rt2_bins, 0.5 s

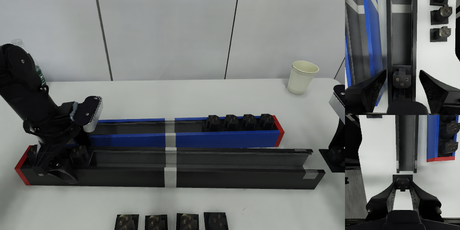R 296 -327 97, 1 24 -97, 100 -2 1, 32. L 318 186 52, -3 -27 -96, -100 6 1, 81. Camera 8 -5 435, 76 -1 -65, -1 -100 0

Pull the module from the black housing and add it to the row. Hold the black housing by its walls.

0 83 208 111 132 126 130 202 128 128 152 127 128 127 47
